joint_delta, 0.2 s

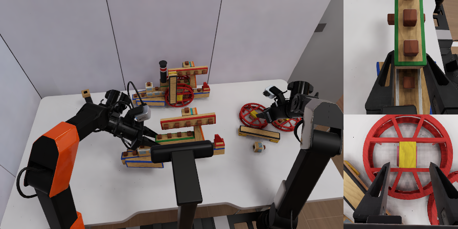R joints -22 108 -70 21 31 -42, 400 -398 60, 57 30 -77, 47 -89 -1, 46. L joints -29 103 -82 41 -55 46, 243 43 167, -18 -84 -51, -97 8 22, 31. Camera -175 45 830, 62 -7 -78, -11 -99 0

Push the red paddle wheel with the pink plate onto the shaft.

R515521509469494513499 L500500500500500500469
